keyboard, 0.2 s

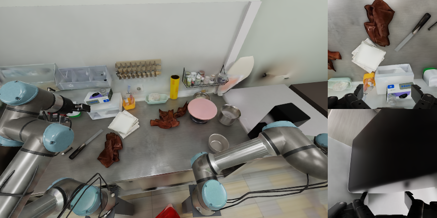R 851 873 490, -55 63 55, -10 -70 71, 71. L -443 514 440, -2 86 51, -100 1 -6, 88. Camera 925, 0 75 66, 100 0 0

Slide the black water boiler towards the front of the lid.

R> a2 x1
